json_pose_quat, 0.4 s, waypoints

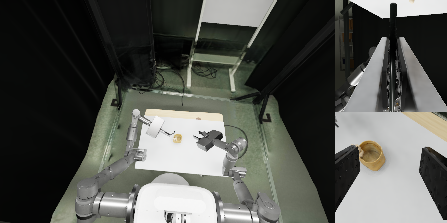R 460 -158 271, 48 50 -72, 67 -74 -7, 51. L 480 55 169, -34 -89 -31, 94 -35 0, 4. Camera 70 45 1320, 48 3 -88, 8 -100 1
{"right": {"position": [0.460, -0.158, 0.271], "rotation": [0.161, -0.871, -0.320, -0.336], "gripper": 0.051}, "left": {"position": [0.480, 0.055, 0.169], "rotation": [0.333, 0.666, 0.461, -0.483], "gripper": 0.004}}

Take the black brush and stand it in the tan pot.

{"right": {"position": [0.462, -0.083, 0.289], "rotation": [0.195, -0.810, -0.396, -0.386], "gripper": 0.049}, "left": {"position": [0.489, 0.003, 0.170], "rotation": [0.496, 0.503, 0.502, -0.499], "gripper": 0.000}}
